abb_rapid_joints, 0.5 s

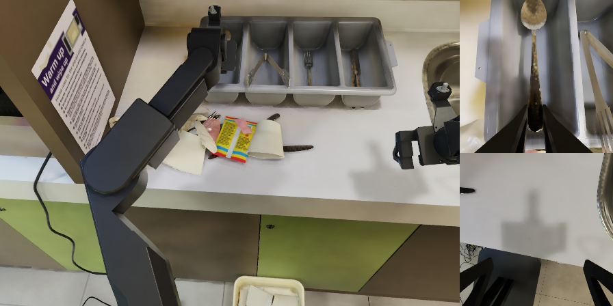R joints -136 48 102 -107 -112 -48 84, 419 -228 1043, 41 8 -91, 18 -98 -1, 99. L joints 114 -22 -98 54 98 32 -73, 668 196 1019, 55 0 -84, 0 -100 0, 17. Camera -15 80 1650, 56 8 -83, 9 -100 -4
T_ROB_R: MoveAbsJ [-136.2,48.2,102.3,-106.9,-111.9,-47.9,84.2], vmax, fine, tool0;
T_ROB_R: g_MoveTo 99.1;
T_ROB_L: MoveAbsJ [113.9,-21.7,-97.7,54.2,98.4,31.8,-73.2], vmax, fine, tool0;
T_ROB_L: g_MoveTo 16.8;

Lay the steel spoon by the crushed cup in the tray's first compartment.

T_ROB_R: g_MoveTo 99.9;
T_ROB_L: MoveAbsJ [110.8,-20.9,-98.4,52.4,98.8,31.1,-73.5], vmax, fine, tool0;
T_ROB_L: g_MoveTo 0.0;
